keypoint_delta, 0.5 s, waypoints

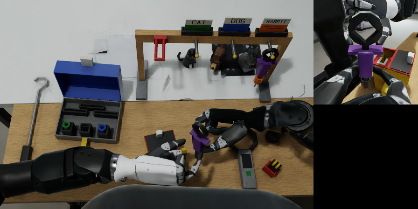R 97 720 258, -62 30 -72, -71 16 68, 21, tips 7 107 157, 7 149 173, 0 109 113, -18 110 112, -34 114 112. L 73 687 240, 70 28 66, 71 -14 -69, 40, tips 15 88 167, 17 150 174, 13 100 115, 31 105 113, 47 106 109. Camera 872, 0 89 45, 100 0 0

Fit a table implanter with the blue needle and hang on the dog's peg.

R500500500485504515515497486t500500500 L521510521505499497495502505t500500500i500500500
